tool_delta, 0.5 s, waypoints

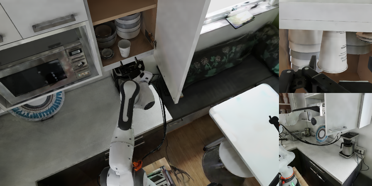R -70 937 827, -36 -4 93, -93 1 -36, 87. Camera 1529, 0 85 53, 100 0 0

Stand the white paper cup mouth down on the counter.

R497491592500499501500
